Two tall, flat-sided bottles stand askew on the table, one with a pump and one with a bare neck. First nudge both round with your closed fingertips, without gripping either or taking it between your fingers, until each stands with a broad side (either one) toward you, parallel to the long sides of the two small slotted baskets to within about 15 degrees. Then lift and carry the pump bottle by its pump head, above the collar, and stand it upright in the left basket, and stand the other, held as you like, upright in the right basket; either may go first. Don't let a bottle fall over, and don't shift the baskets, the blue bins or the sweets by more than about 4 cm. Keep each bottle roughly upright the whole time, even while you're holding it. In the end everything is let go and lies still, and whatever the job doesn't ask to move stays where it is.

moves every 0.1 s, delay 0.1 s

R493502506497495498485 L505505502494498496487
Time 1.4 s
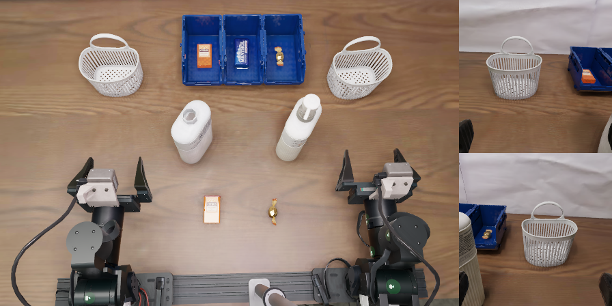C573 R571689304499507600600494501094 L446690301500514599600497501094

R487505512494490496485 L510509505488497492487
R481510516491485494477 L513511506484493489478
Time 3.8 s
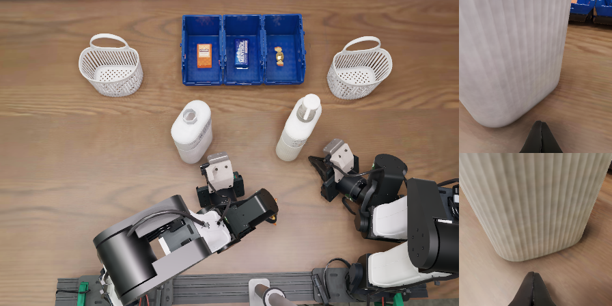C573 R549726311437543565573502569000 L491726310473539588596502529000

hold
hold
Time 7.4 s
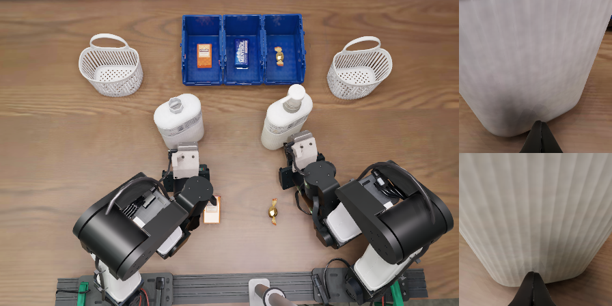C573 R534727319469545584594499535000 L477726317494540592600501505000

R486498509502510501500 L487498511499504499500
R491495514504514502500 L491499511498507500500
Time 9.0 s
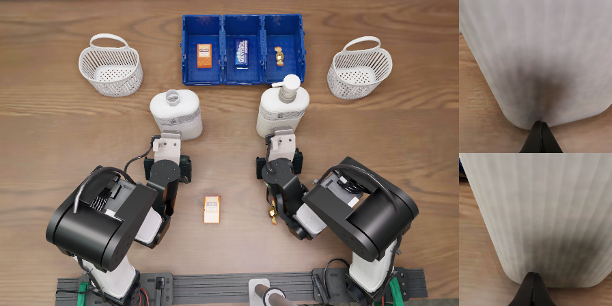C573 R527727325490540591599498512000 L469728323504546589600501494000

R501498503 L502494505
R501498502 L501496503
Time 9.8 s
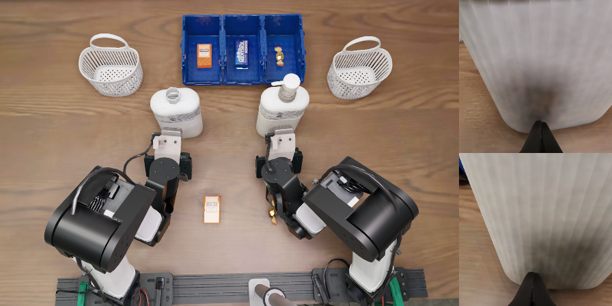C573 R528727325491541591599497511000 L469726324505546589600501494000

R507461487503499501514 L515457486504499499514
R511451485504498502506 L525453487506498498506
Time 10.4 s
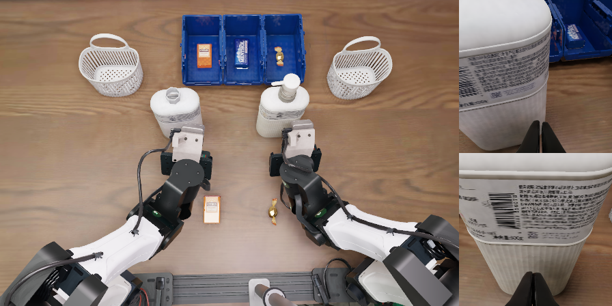C573 R536704322490536593599501510004 L487702321511537592599501488007

R524469492503487498500 L537466503509492498517
R519476492503486498500 L533478503507491500512
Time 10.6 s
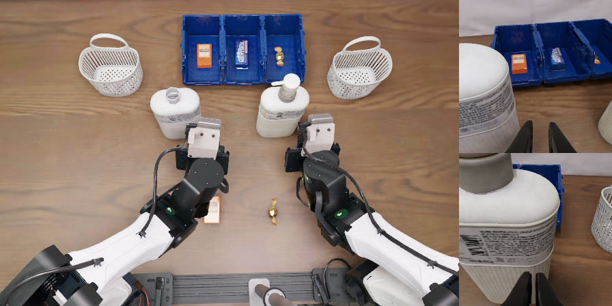C573 R543697323489534593599501512006 L495692322511529595599499488018

R516483491502485498500 L530489502505492501506
R507494491500487498500 L518495501503493501500
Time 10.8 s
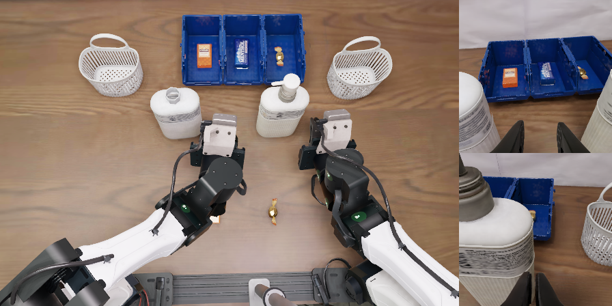C573 R548693322486533593599501514006 L502690323509526596600500490023

R507493492502486498500 L520495501504494501515
R512494491501486498500 L527494501505494500515
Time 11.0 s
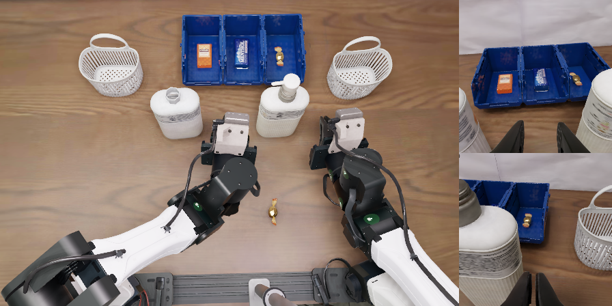C573 R550691322483532593598502518006 L504688323508524597600500492031

R519491491502486498500 L537493501506495500507
R507492491503486499500 L525498500504495501500
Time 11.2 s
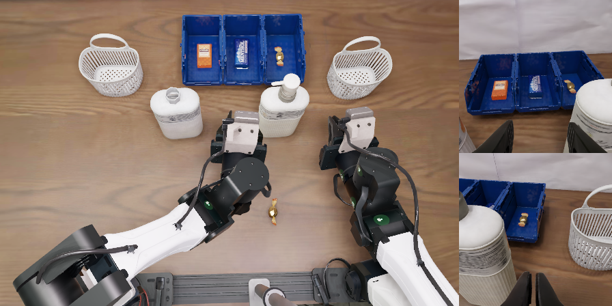C573 R557690322483532593598502518006 L512685324508520598600499492038

R503492492503484499500 L523499500504495502514
R505492492503485499500 L524499500505496503514
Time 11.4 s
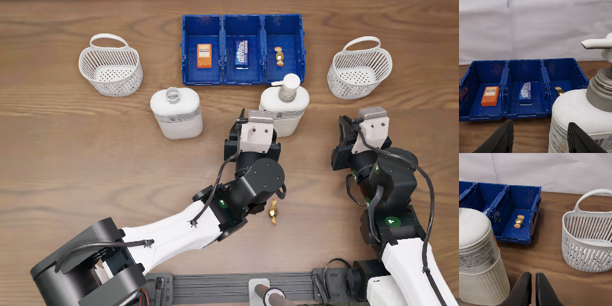C573 R559689321479531593598502522006 L515684324506517598600498494045

R509490492504486499500 L528499499505497503507
R504487493505486499500 L524502498503497505500
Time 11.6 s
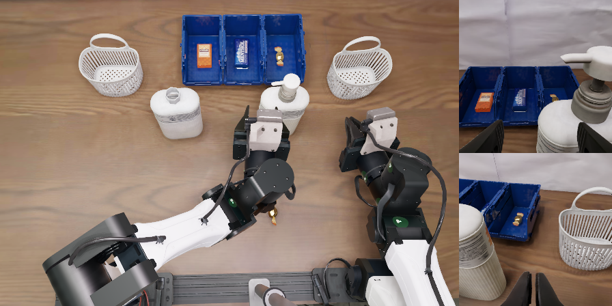C573 R564689321477531592597503524006 L520681325506513599600497494051

R499487494505487499500 L518504498502497505500
R496486495505488499500 L515504499502497504509
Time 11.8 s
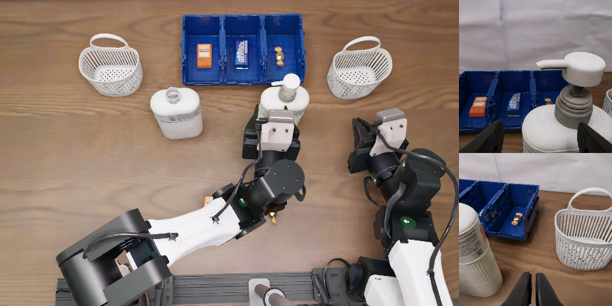C573 R566688320473530592596503527006 L524680325506512599600497494051

R497487496504490499500 L513506498501497504509
R498488497504491499500 L512508498501498505500
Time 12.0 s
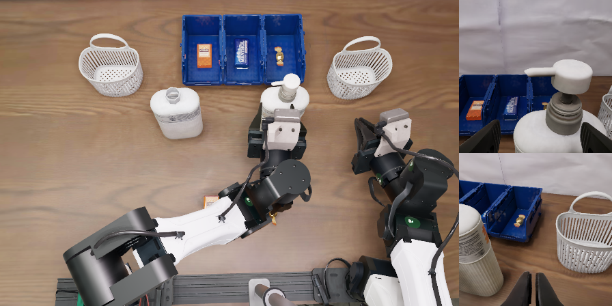C573 R567687320471529591596503529006 L525679325505510599600498495060

R498489497504492499500 L511508497501498504500
R498491498503492499500 L511508498500498504500
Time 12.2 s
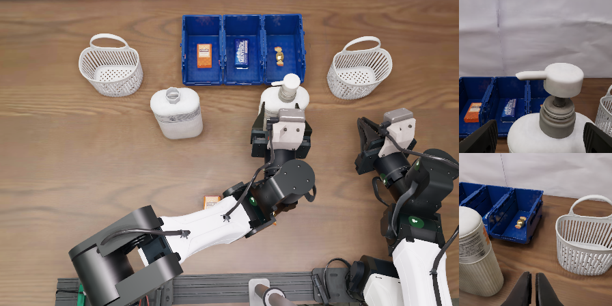C573 R567686319469528591595503531006 L527679325505509600600498496060

R498492498503493498500 L512508497500498504500
R499493498503493498500 L512508497500498504500
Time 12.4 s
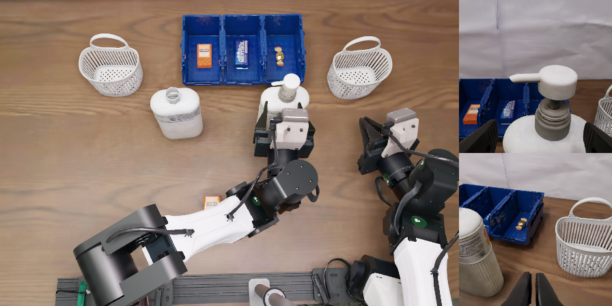C573 R568685319468527591595503532006 L528678325504508600600498496060

R498494498502494498500 L509511497500499504500
R496495498502495499500 L506512497499499504500
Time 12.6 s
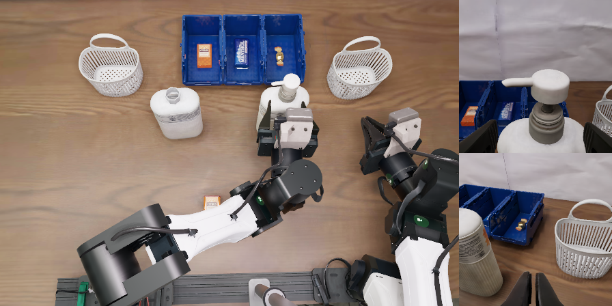C573 R569685319467527590594503533006 L529678325504507600600498496060

R495494498502495499500 L504512497499499504500
R496495499502496499500 L504512497499499504500
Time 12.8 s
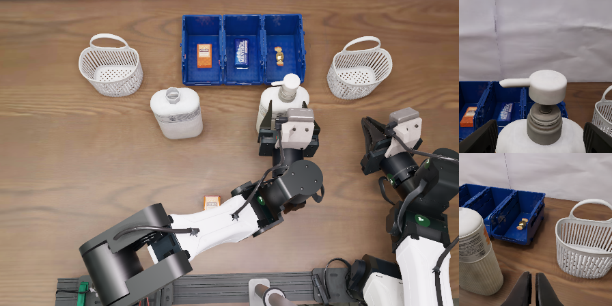C573 R569685319466527590594503534006 L529678325504507600600498496060

R496495499502496498500 L504512497499499504500
R496495499502496498500 L504512497499499504500
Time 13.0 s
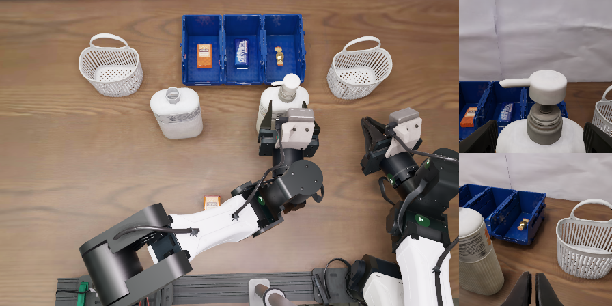C573 R568685319466527590594503535006 L530678325504507600600499496060

R497496499502497499500 L503510497499499503500
R498497499 L502505498
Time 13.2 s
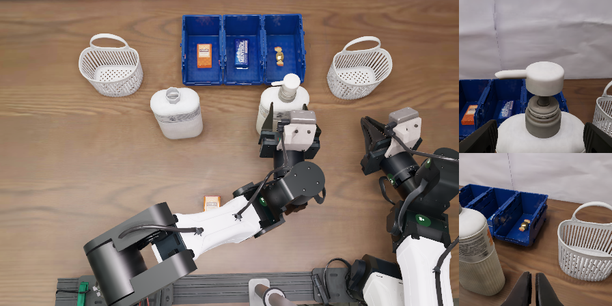C573 R568684319464526590593502536006 L530680325503508600600501496060

R499498499
hold
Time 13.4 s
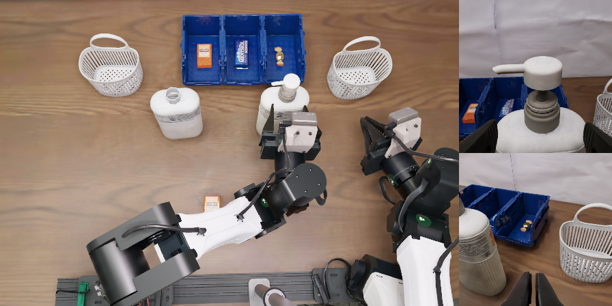C573 R568684319464526589593502537006 L530680325503508600600501497060

hold
hold
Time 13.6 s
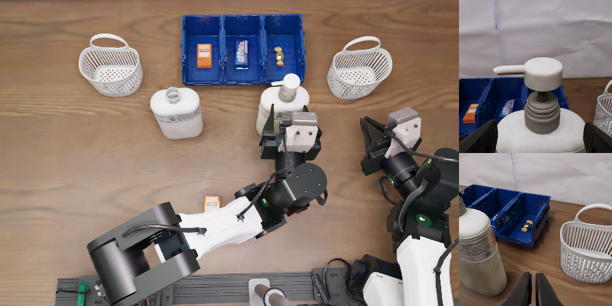C573 R568684319463526589593502537006 L530680325503508600600501497060

L501499509
L502498517
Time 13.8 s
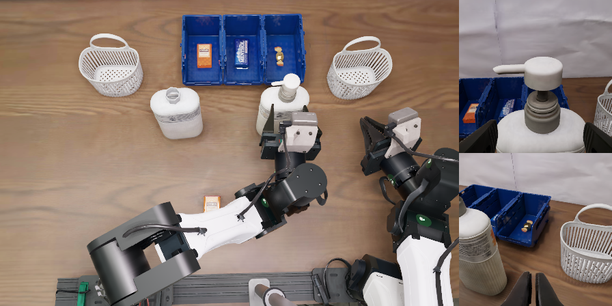C573 R568684319463526589593502537006 L531680325503508600600501497060

L502498515
L499500518
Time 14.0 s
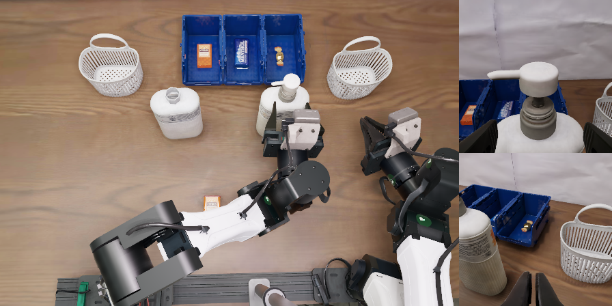C573 R568684319463526589593502537006 L531679327502507600600501498060

L500500518
L501500519
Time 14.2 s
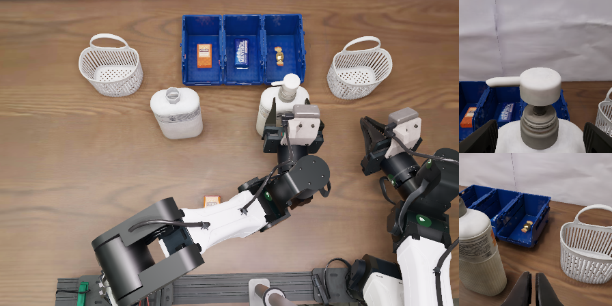C573 R568684319463526589593502537006 L531679329501507600600501499060

L501500516
L501500513
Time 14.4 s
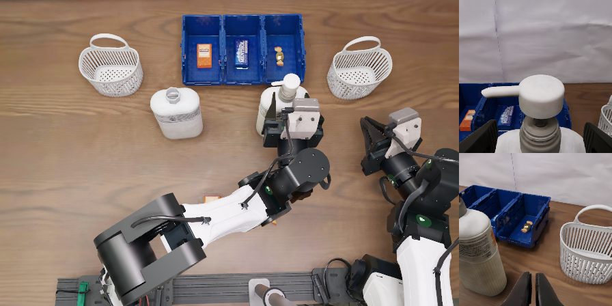C573 R568684319463526589593502537006 L531679331501507600600501499060

L501500512
L500500513
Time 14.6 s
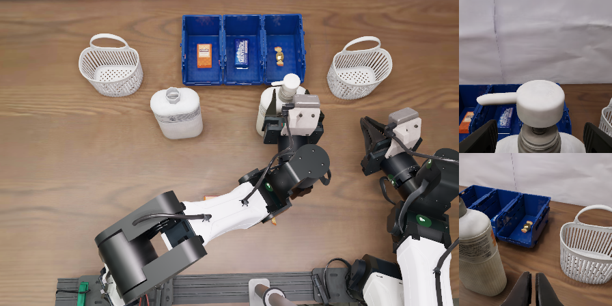C573 R568684319463526589593502537006 L532678333501507600600501499060

L500501514
L500501513
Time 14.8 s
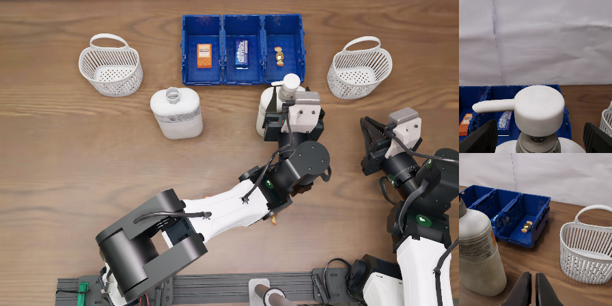C573 R568684319463526589593502537006 L532678334501507600600501499060

L500501510
L500501507
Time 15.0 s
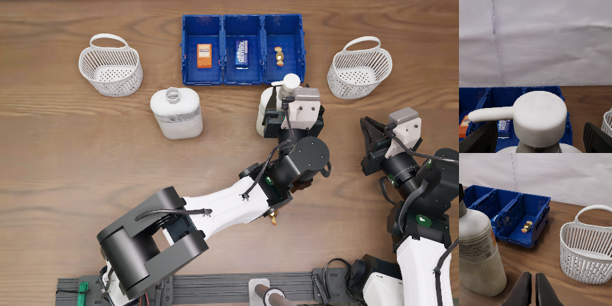C573 R568684319463526589593502537006 L532678335501508600600501499060

L500501505
L499502505
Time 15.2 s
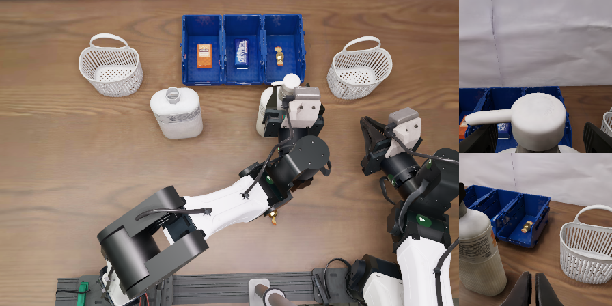C573 R568684319463526589593502537006 L532678335502508600600501498060

L499502505
L499502504
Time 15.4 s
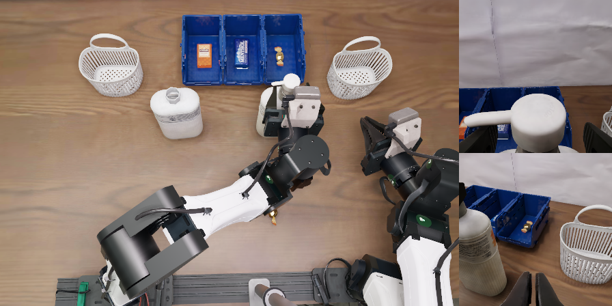C573 R568684319463526589593502537006 L532678336502508600600501498060

L500501502
hold
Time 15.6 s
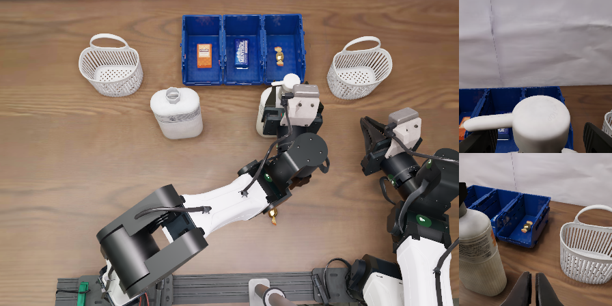C573 R568684319463526589593502537006 L531679337503508600600501497060

hold
hold
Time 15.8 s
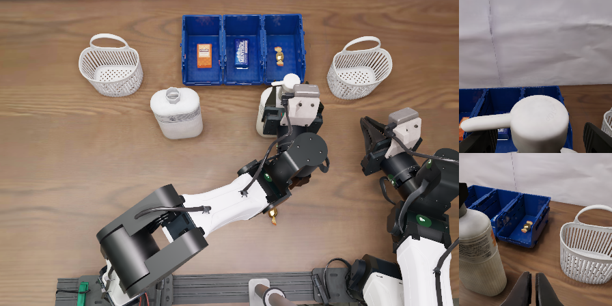C573 R568684319463526589593502537006 L532679337503508600600501497060

hold
L499500500500500500460
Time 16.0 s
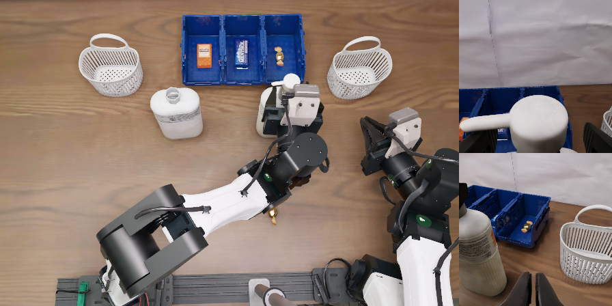C573 R568684319463526589593502537006 L532679337503508600600501497060

L499500500500500500460
L499500500500500500461
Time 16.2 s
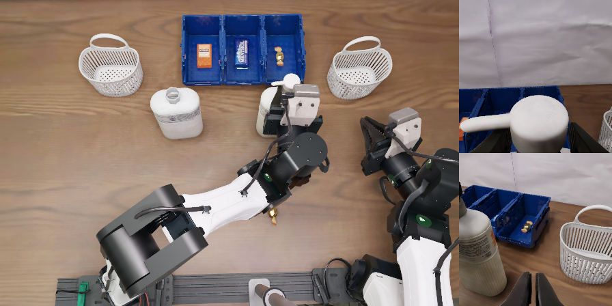C573 R568684319463526589593502537006 L532679337503508600600501497031

L499500500500500500470
L499500500500500500470
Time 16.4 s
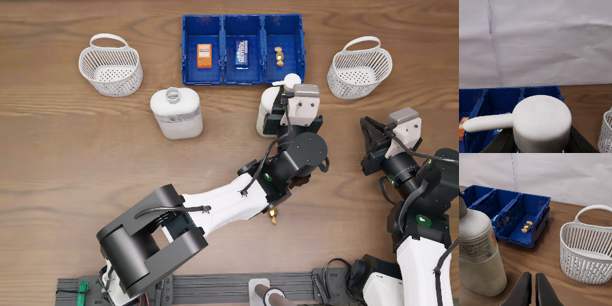C573 R568684319463526589593502537006 L532679337503508600600501497031

L500500500500500500470
L495485497
L491470493
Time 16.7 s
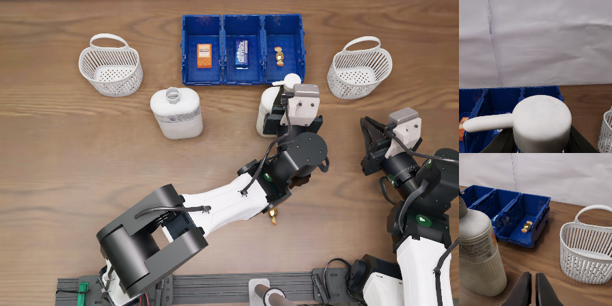C573 R568684319463526590593502537006 L531678336503510599600503496031

L478457482
L467446472502500496490
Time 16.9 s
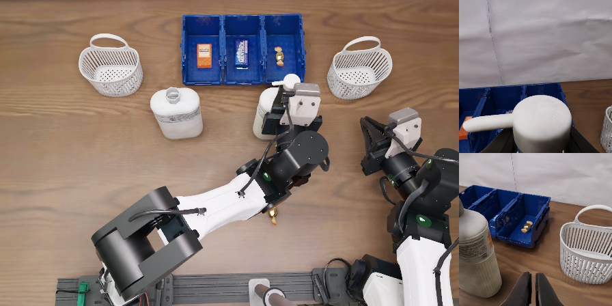C573 R568684319463526590593502537006 L530677335503512599600507496031

L455445462504500494490
L450451457504500493490
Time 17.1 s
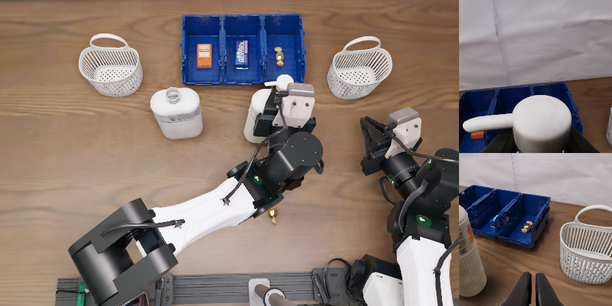C573 R568684319463526590593502537006 L523669331504512599600506496031

L449463454503500495490
L449470453502500496490
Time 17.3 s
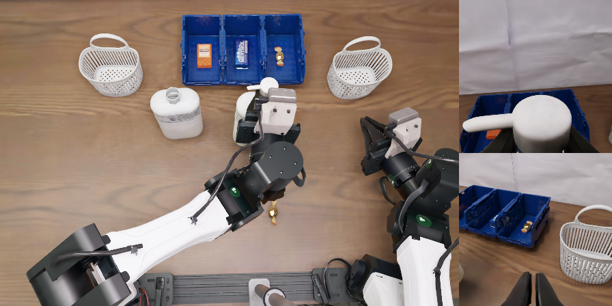C573 R568684319463526590593502537006 L515663324505511599600505494031

L447471455502500496490
L445470457503499494490
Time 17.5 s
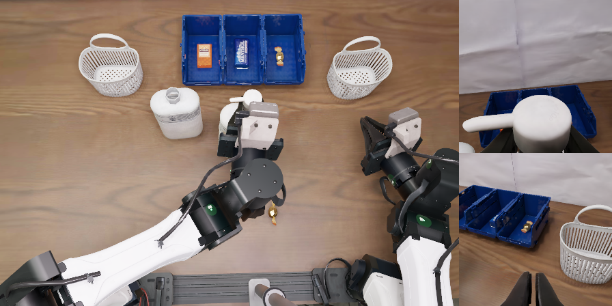C573 R568684319463526590593502537006 L507660316506512599600507493031

L442471463503499494490
L440473468503499494490
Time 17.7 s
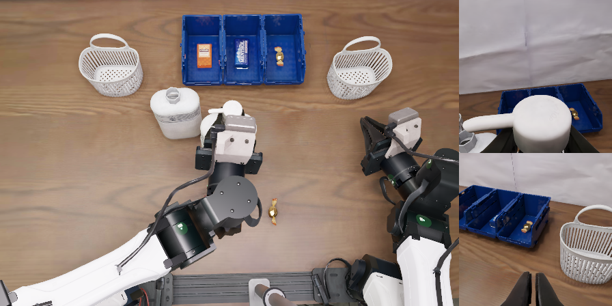C573 R568684319463526590593502537006 L498655309507511599600506492031

R485500499500498500505 L437476476503499495490
R470499497500495500505 L437477482503500495490
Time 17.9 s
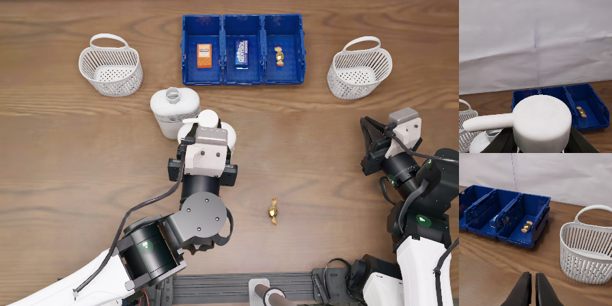C573 R567683319463525590593501537009 L488651305506510599600504493031

R452499495500493500508 L438480492502501496490
R443503494498493501506 L442482498501504497490
